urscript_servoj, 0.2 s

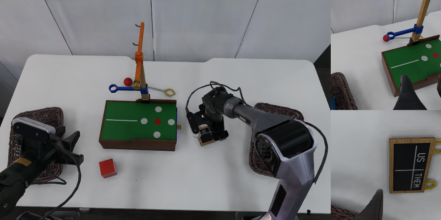R joints 23 113 -70 -16 50 -73, 349 -201 85, 7 -16 -99, 95 30 2, 96. L joints -17 34 -30 -5 32 5, 220 232 320, 80 -27 -53, -32 -95 0, 35. Camera -20 -15 884, 48 -1 -88, -1 -100 1
servoj([0.4055, 1.9780, -1.2226, -0.2846, 0.8768, -1.2809]) # right
rq_move(8) # right
servoj([-0.2885, 0.5969, -0.5286, -0.0793, 0.5536, 0.0925]) # left
rq_move(164) # left

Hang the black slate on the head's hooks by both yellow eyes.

servoj([0.4131, 1.9926, -1.2200, -0.2937, 0.8803, -1.2851]) # right
rq_move(5) # right
rq_move(162) # left
